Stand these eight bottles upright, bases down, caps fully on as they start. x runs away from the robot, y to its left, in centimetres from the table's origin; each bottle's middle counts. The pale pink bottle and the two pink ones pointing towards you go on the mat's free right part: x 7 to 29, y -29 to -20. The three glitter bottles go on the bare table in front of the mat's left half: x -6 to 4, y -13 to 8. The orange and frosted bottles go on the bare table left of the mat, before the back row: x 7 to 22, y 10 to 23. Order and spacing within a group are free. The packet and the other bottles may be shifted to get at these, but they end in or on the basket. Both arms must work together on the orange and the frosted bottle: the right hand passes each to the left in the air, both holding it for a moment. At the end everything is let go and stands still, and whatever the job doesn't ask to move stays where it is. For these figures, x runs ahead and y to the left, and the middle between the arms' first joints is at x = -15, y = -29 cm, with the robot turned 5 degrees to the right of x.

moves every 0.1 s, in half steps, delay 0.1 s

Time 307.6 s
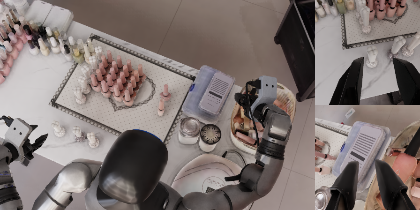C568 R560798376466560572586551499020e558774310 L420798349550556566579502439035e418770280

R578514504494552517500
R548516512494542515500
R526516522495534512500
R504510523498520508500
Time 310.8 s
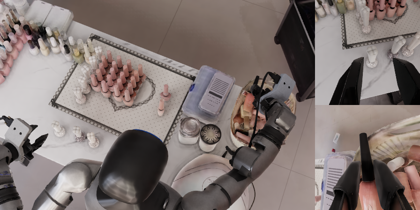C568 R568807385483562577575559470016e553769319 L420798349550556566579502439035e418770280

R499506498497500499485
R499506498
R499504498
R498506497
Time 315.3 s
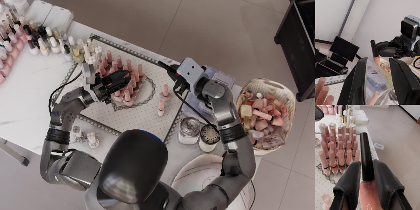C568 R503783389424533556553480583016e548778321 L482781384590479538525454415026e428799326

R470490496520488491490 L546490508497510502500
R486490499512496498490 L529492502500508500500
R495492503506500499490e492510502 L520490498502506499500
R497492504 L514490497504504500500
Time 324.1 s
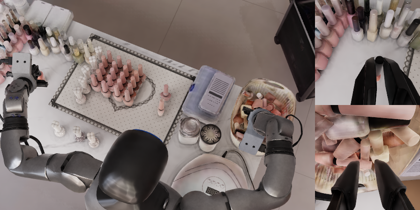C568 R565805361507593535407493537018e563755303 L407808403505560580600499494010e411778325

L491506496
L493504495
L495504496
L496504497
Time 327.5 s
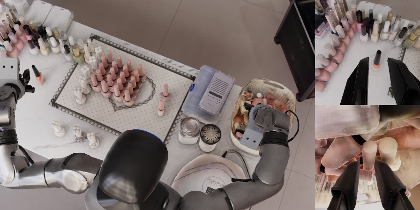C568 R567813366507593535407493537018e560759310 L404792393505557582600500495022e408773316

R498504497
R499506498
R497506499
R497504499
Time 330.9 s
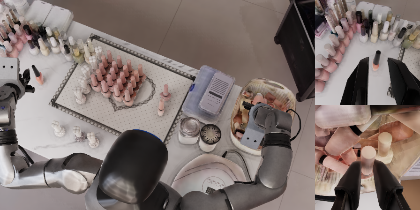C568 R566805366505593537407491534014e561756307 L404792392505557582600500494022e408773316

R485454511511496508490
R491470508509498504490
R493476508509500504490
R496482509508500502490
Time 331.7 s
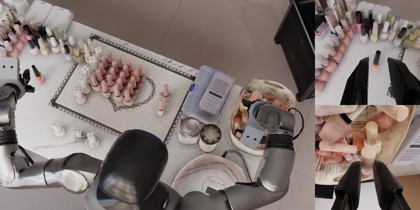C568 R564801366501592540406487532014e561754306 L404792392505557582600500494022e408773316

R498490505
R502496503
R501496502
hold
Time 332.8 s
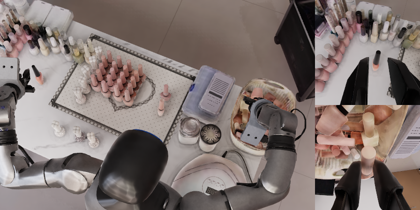C568 R563798367497589545407481533014e562754304 L404792392505557582600500494022e408773316

R440468499519504554490
R421464503521504566490
R412466503520506576490
R406464509517506580490
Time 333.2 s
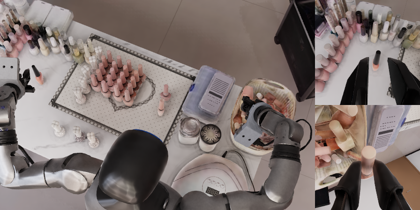C568 R555794366475580554418452533014e563755300 L404792392505557582600500494022e408773316

R408464508512508583490
R414466507508510583490
R418468505503512583490
R420468508500514585490
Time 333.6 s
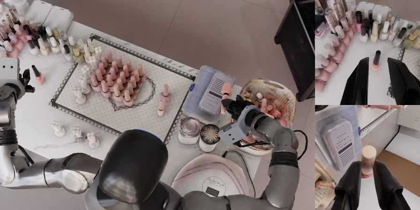C568 R539789367443555561456417533014e564759297 L404792392505557582600500494022e408773316

R423472506493514585490e501542493
R426474507491514586490e498546497
R429468508488514585490
R433468508485514584490
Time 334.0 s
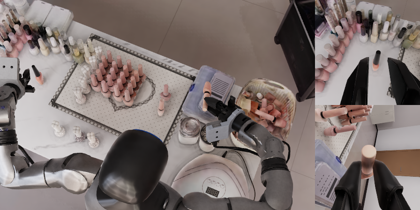C568 R528787368430530565497408540014e564765296 L404792392505557582600500494022e408773316

R437476506478514583490
R438484505473512582490
R440488504467512580490
R439492502465512580490
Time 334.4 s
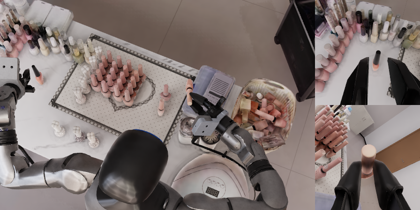C568 R517783370428503569542423548014e563771297 L404792392505557582600500494022e408773316

R441496501461512577490e482552505
R440498499457510575490e479554507
R440498499452512570490
R442498498450512565490
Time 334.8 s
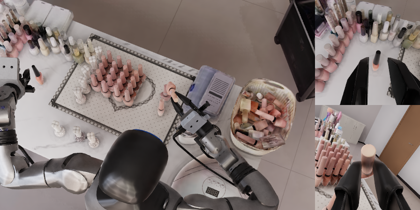C568 R506783371437488577576468557014e559780299 L404792392505557582600499494022e408773316

R434514493441510558490
R435526491436510550490
R438546484432514529490
R443556480429514512490
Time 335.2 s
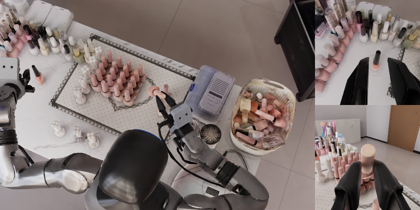C568 R496786371448499585585512552014e554785305 L404792392505557582600499494022e408773316

R454572471433514487490
R464584465438510471490e460508550
R478582464450506460490e462506542
R486574467459504459490
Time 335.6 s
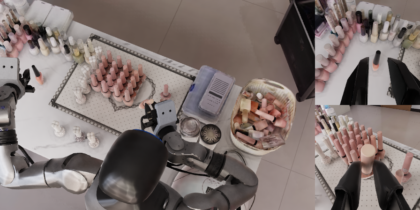C568 R489798367457536583590517539014e549786314 L404792392505557582600500494022e408773316

R495560475470504464490
R496556477477502472490
R496550481482500480490
R497542486485500486490
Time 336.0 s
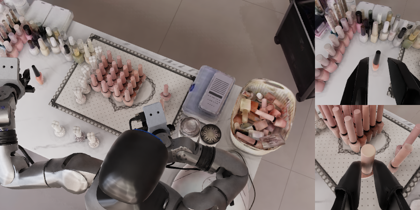C568 R490806365468554578594505535014e544786318 L404792392505557582600499494022e408773316

R494536490489500492490
R492530491493500495490
R492524493
R492520493
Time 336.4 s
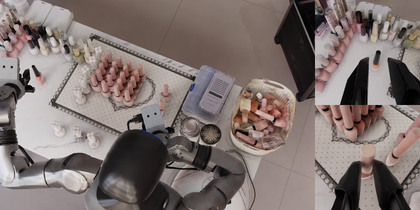C568 R490812364473561574594501534014e543787319 L404792392505557582600499494022e408773316

R493518495
R493516495
R493510495
R492508493
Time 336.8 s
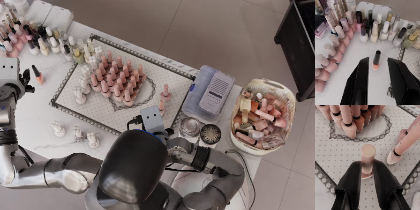C568 R490814364473560575594501533014e542787318 L404792392505557582600499494022e408773316

R492508491
R493508492
R492508491
R492508491
R495508491
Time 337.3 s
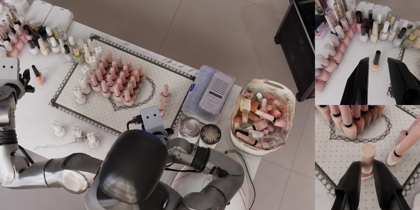C568 R490814364473560575594501533014e542788318 L404792392505557582600499494022e408773316

R495508491
R495506491
R496506493
R496506493
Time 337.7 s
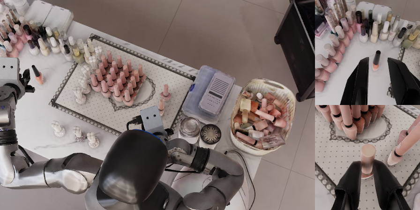C568 R490814364473559576594501533013e542788318 L404792392505557582600499494022e408773316

R497506495
R498504497
R498504497
R498504497
R498504497
R498504497
R498504497
R498504497
R498504497
R498504497
R498504497
R499502498
R500500500500500500490
R502500499500500500514
R502500499500500500514
R500500500500500500511
R501486511505504502500
R503486510505504502500
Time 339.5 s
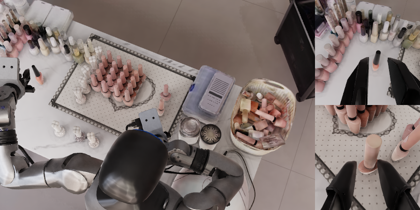C568 R489816362472562573594501535025e542789317 L404792392505557582600499494022e408773316

R503488510505504502500
R500488509
R501486502
R503482494
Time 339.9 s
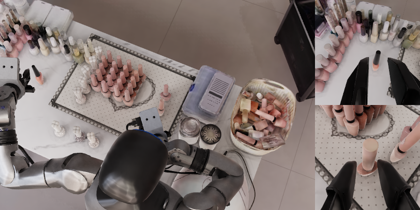C568 R490814363473560575594501533025e542788318 L404792392505557582600499494022e408773316

R506472478498498501500
R510464469497496499500
R514448467506484503492
R515436469514474508492
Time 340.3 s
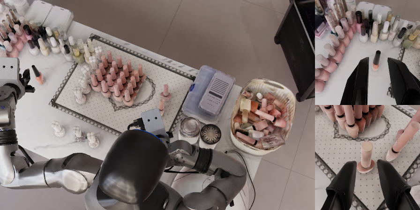C568 R491809360471560575594501535024e545786317 L404792392505557582600499494022e408773316

R530444483521466500495
R539458492522462490500
R558476504519466478500
R562482509517468472500
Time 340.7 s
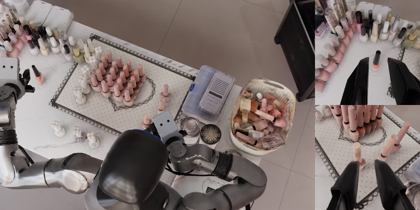C568 R500801358458553574585493553019e556777310 L404792392505557582600499494022e408773316

R567488508510470469500
R574494504505474465500e528456452
R582496502499478466500e522456453
R586496502496480465500
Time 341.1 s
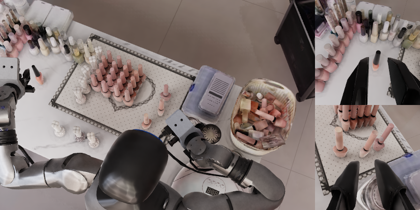C568 R511799358455558568571477567019e563767301 L404792392505557582600499494022e408773316

R595496497491484464500
R594492495488486466500
R600494490484490468500
R602494486481494470500
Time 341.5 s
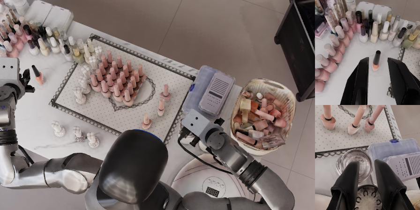C568 R526797356461571558558470576019e565759294 L404792392505557582600499494022e408773316

R603494479477494472500
R608492476476498470500
R613494473472500470500
R615494467470502471500
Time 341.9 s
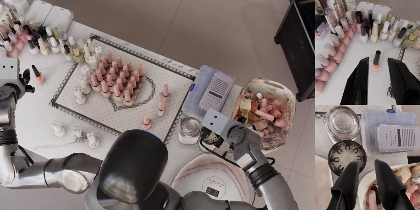C568 R542796352471584545549472583019e564753289 L404792392505557582600499494022e408773316

R611500469468502472500
R603508467466502473500
R576524480468500479500
R553536488472498486500
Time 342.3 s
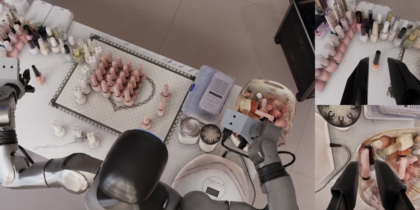C568 R557797347483595527543482588019e564752290 L404792392505557582600499494022e408773316

R530534497479498491500
R522526499485500494500
R515514498493502495500
R513504499
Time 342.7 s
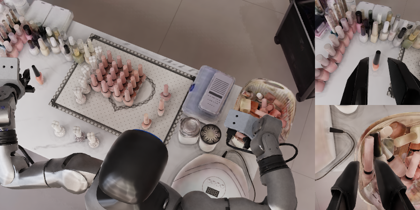C568 R559802347485597517540491591019e564754293 L404792392505557582600499494022e408773316

R513498499
R512498500
R512498500
R512498500
R510498501
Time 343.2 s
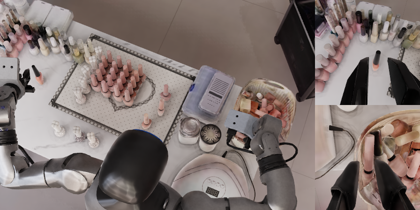C568 R559802347486598516540491591019e564755294 L404792392505557582600499494022e408773316

R507498501
R504498500
hold
hold
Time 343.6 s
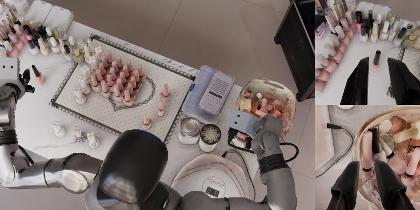C568 R560802347486598516541490591019e564755294 L404792392505557582600499494022e408773316

hold
R500504500502500503500
R501508502503498505500
R497516504506498510500
R494522506510496513500
R491524505511496515500
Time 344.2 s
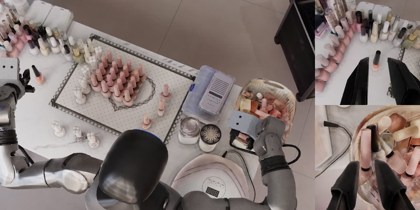C568 R561804347485597518541489591019e565755293 L404792392505557582600499494022e408773316

R493520504510498513500
R493512504506498510500
R493510504503500505500
R491512505
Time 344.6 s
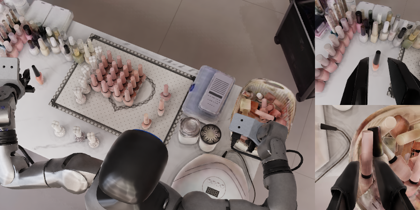C568 R561807348480595523540487591019e565757292 L404792392505557582600499494022e408773316

R490514503
R489516501
R491518500
R493514499
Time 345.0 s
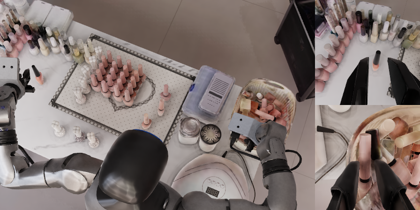C568 R560809349479595524540486590019e565757292 L404792392505557582600499494022e408773316

R492510498
R494510497497500504481
R494510497497500504481
R495508498499500503487
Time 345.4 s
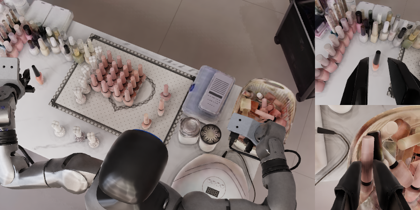C568 R560809349479595523540487591014e565757292 L404792392505557582600499494022e408773316

R495506498499500503487
R496506500499500503487
R497506499
R497506499
